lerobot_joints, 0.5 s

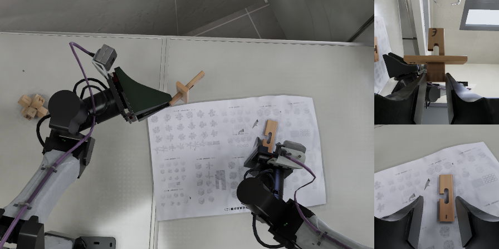R joints 56 83 22 22 58 42, 270 -146 64, 93 -14 -33, -19 -97 -12, 48. L joints -10 89 39 49 54 -90, 332 94 233, 44 -90 -1, 2 0 100, 27. Camera 146 42 1028, 17 1 -99, 4 -100 0
{"right_j1.pos": 55.8, "right_j2.pos": 82.8, "right_j3.pos": 22.5, "right_j4.pos": 21.8, "right_j5.pos": 58.4, "right_j6.pos": 41.8, "right_grip.pos": 55, "left_j1.pos": -9.7, "left_j2.pos": 88.8, "left_j3.pos": 38.8, "left_j4.pos": 49.2, "left_j5.pos": 54.2, "left_j6.pos": -90.3, "left_grip.pos": 31}

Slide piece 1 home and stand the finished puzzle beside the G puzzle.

{"right_j1.pos": 56.8, "right_j2.pos": 88.7, "right_j3.pos": 22.9, "right_j4.pos": 20.5, "right_j5.pos": 59.4, "right_j6.pos": 43.0, "right_grip.pos": 55, "left_j1.pos": -9.8, "left_j2.pos": 88.8, "left_j3.pos": 38.8, "left_j4.pos": 49.2, "left_j5.pos": 54.2, "left_j6.pos": -90.3, "left_grip.pos": 0}
